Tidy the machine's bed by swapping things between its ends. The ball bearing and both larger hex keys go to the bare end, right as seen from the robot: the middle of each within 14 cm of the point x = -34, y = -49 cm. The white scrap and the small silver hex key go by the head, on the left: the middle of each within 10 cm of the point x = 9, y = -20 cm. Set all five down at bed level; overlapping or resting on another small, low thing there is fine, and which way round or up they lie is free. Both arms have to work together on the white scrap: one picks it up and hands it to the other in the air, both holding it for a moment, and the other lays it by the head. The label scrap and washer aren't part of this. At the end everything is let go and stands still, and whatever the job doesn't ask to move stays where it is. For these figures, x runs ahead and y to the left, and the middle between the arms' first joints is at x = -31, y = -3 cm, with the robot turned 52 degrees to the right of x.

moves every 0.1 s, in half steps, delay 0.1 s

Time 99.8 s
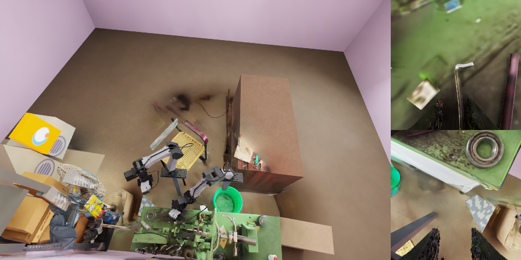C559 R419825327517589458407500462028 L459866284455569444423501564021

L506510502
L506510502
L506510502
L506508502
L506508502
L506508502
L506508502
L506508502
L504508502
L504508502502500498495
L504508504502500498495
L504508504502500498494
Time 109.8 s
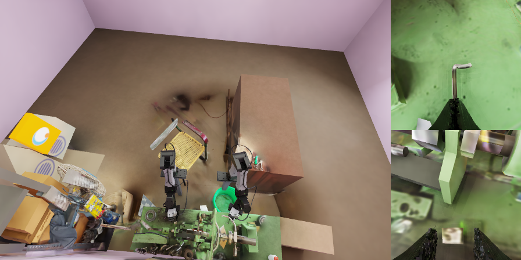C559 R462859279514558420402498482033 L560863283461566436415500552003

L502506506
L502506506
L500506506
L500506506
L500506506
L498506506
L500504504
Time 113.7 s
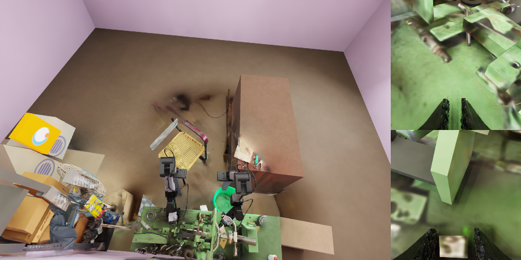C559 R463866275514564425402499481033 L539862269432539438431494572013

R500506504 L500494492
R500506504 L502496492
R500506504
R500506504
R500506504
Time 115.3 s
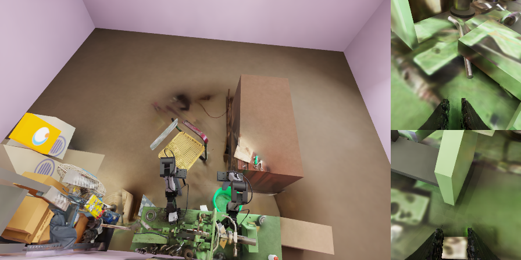C559 R464866275515564425402500481022 L526865257425535444440499580013

R472504488502508500500 L460510497502510500500
R470504486502508500500 L486514500506504500500
R466504486502510502500 L498512500506500498500
R470504492502508502500 L502512506508500498500
R474504496502508502500 L502512506508500498500
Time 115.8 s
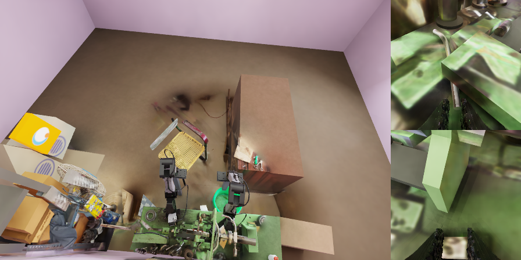C559 R463866273514563424402500481022 L519865255422533447444501583013

R476504498502508502512 L502512506508500498500
R474504498502508502512 L502512506508500498500
R474504498504508502508 L502512506506500498500
R472504498504508504500 L502510506
R476504500504508504500 L502510506
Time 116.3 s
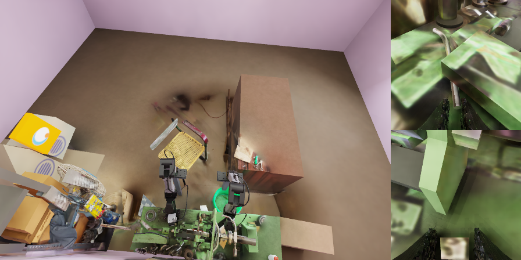C559 R462866273515563424402501482033 L519865255422533447444500583013

R480504500502506504500 L502510506
R480494500500506504500 L502510506
R480482500496506504500 L502510506
R480468502492508502500 L502510506
R480452506488506502500 L502508506
R480438512482506502500 L502508504
R482424514474506502500 L502508504
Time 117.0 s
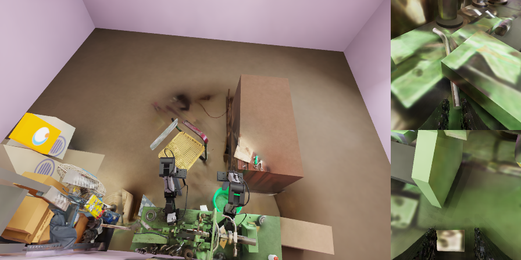C559 R461866275514565426401501483033 L519865255422533447444500583013

R486424496472504502500 L502508504
R488424478470504502500 L502508504
R490424462468504502500 L502508504
R489426460468504502500 L502508504
R491424460468504502500 L502508504
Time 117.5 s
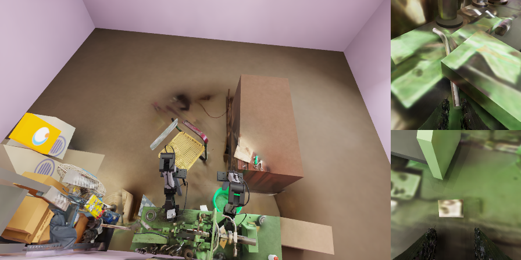C559 R460866281513567427401501484033 L519865255422533447444501583013

R491424460468502502500 L502508504
R492430462470502502500 L502508504
R494444466474502502500 L502506504
R498458470478500502500 L502508504
R500466474482500500500 L502506504
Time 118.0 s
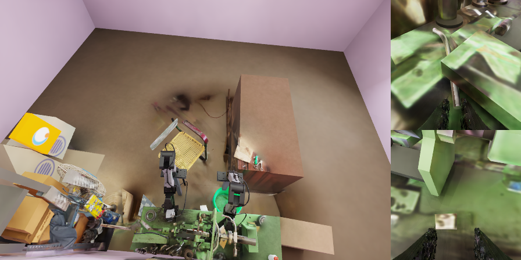C559 R459860279511562422401499485033 L519865255422533447444501583013

R500472480486500500500 L502506504
R502480486490500500500 L502506504
R500486492 L500506504
R500492494 L502506504
R502496498 L502506504
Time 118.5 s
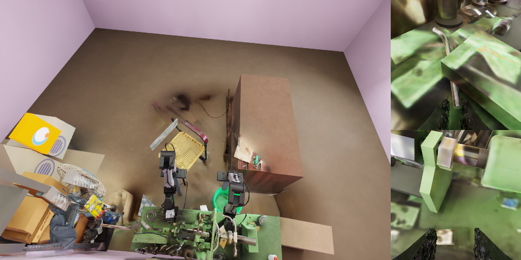C559 R459857276511557418401498486033 L519865255422534447444501583013

L500506504
L500506504
L500506504
R510514496506496500500 L500506502
R518528492510494500500 L498504500
R522542490514492500500 L498504498
R524562496520492500500 L496504498502502500500
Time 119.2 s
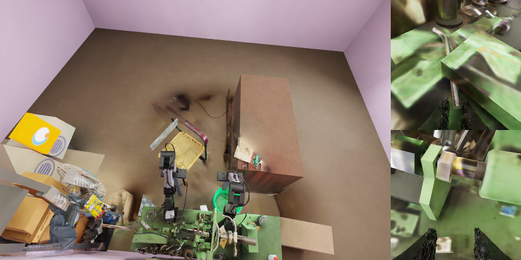C559 R459856274511556418401498486033 L519865255422534448444500583013

R522564502520494500500 L494504496
R516556504518494500500 L494504496
R512546506516496500500 L494504496
R510540506514496500500 L496504496
R510536508512496500500 L496504496
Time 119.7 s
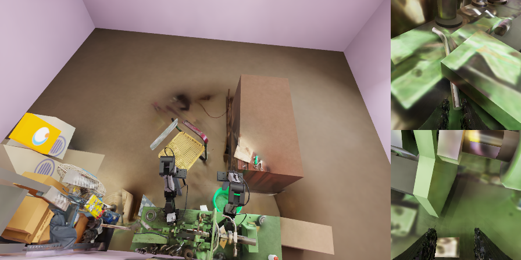C559 R461863273512562422401499484033 L519865255422534448445500583013

R510534510512496500500 L496504496
R510530512510496500500 L496504496
R510528512510496500500 L496504496
R510528512510496500500 L496504496
R510528512510496500500 L496504496
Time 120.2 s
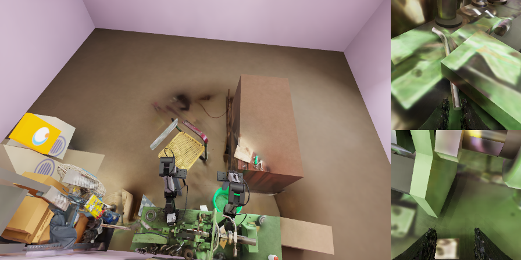C559 R461864273512562423401499484033 L519865255422534448445500583013

R510524510508496500500 L496504496
R508516508506498500500 L496504496
R506514508 L496504496
R504512508 L496504496
R500512508 L496504496
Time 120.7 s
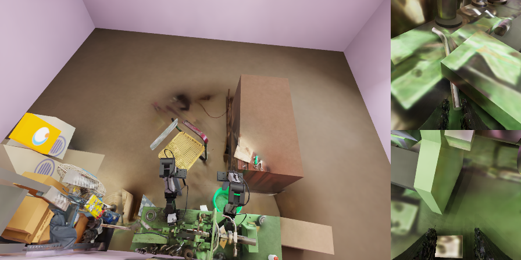C559 R462866273513564424402499483033 L519865255422534448445500583013

R498508508 L496504496
R498508508 L496504496
R498508508 L496504496
R498508508 L496504496
R498508508 L496504496
R498508508 L496504496
R498508508 L496504496
R498508508 L496504496
R498508508 L496504496
R498508508 L496504496
R496506506 L496502496
R494504504 L494502496
R488504502502502500500 L494502496
R486502500502504500500 L494502494
R482502498 L492502494498500500500
R478504498502506500500 L492502494
R478502498502506500500 L492502494
R480504500502506500500 L492502494
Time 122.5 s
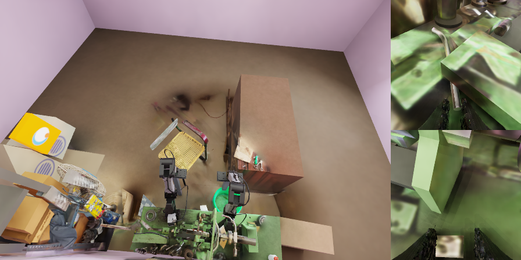C559 R461866273513564424401500483033 L519865255421534448445500583013

R482504500 L492500496
R482504500 L492500496
R482504500 L492500496
R482504500 L492500496
R486504500 L492500496
R492504500 L492500496
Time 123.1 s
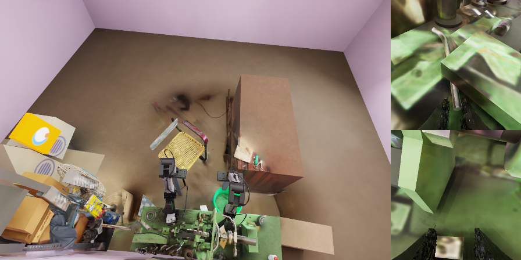C559 R460866273512564424401500484033 L519865255421534448445500583013

R494504500 L492500496
R496504502 L492500496
R496504502 L492500496
R496504502 L492500496
R498504502 L492500496
R498504502 L492500496
R498504500 L492500496
R498504500 L492500496
R498504500 L492500496
R498504500 L492500496
R498504502 L492500496
R498504502 L492500496
R498504502 L492500496
R500502502500500502508 L492498494
R502500500500500502508 L492496492494502502500
R504492498498500500505 L492496492
R504486498496498500500 L492496492
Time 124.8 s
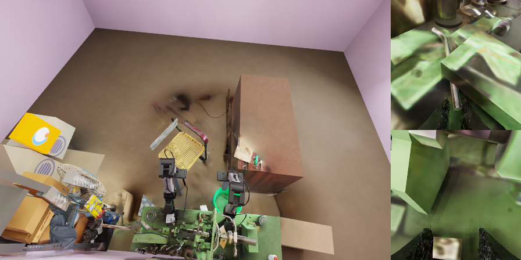C559 R459866273511564424401500485040 L519865255421534448445500583012

R504472498492498500500 L492496492
R504456498488498500500 L492496492
R502440504482500500500 L492496492
R502424508476498498500 L494496494
R506424498474496498500 L496496496
R510426482472496498500 L498496496
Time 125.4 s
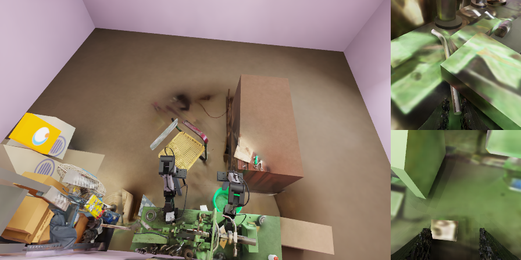C559 R457865277508566425401499488041 L518865254421534449445500584012

R514434476474494498500 L496496496
R514440476476494496500 L498496496
R516438476474492496500 L498496496
R516436474474492496500 L498496498
R516442476474492496500 L498496496
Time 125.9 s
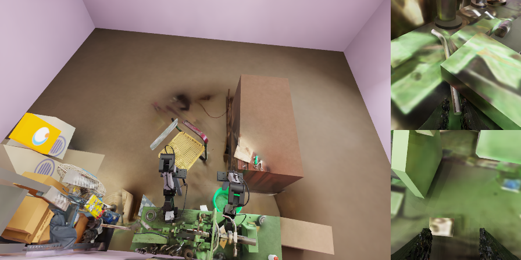C559 R457863277507565424401498489041 L518865254421534449445500584012

R514456478480494496500 L498496496
R514470484484494498500 L498496496
R512478488488494498500 L498496496
R508484490492496498500 L498496496
R508490494494496498500 L498496496
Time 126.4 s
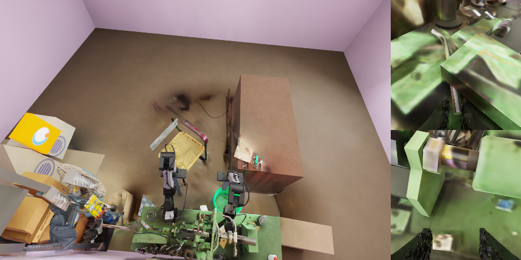C559 R457857275509558419401498488041 L518865254421534449445500584012

R504494496 L498496496
L498496496
L498496496
L498496496
L498496496
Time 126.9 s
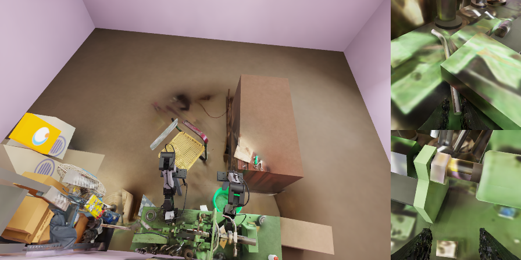C559 R458856274510556418401498486041 L518865254421534449445500584012

L498496496
L498496496
L498496496
L498496496
L498496496
L498496496
R496494516504500500500 L498498498
R494486530 L500500500498500500500
R487470562510498500495 L500500500498500500495
R475466590518498500495 L500500500498500500495
R451470613528494500493 L498500502498500500495
R440486629538490502495 L498500502498500500495
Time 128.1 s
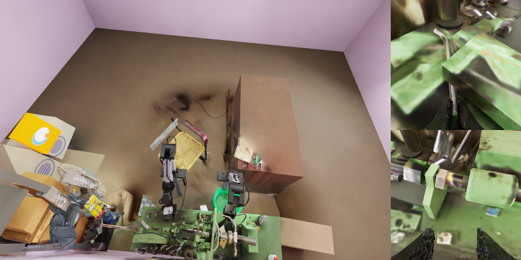C559 R455845280510552415401496486036 L518865254421534448445500584006

R432504639548484499495 L498500502498500500495
R440502639552478497500 L498500502498500500495
R448488633548472495500 L506500506500500500505
R462482633544466493500 L512502512502498500500
R482486618538466490500 L524502520504494500500
